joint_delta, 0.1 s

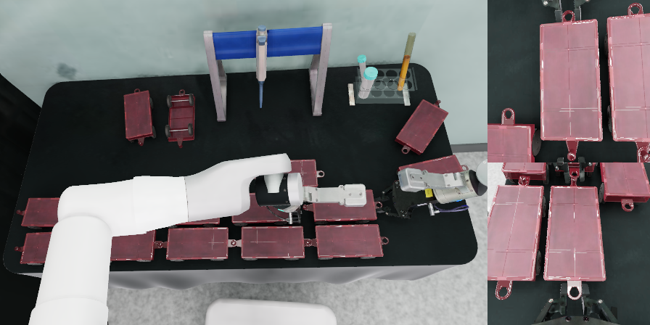R joints 61 60 -92 -64 40 -21 64, 400 -267 36, -4 70 -71, 100 6 1, 18. L joints -73 15 98 -88 -47 61 -16, 388 -61 38, 17 -22 -96, -99 -6 -16, 18. Camera 142 2 886, 39 8 -92, 5 -100 -7

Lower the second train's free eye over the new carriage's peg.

R500500500500500500500482 L499513495486497492502482
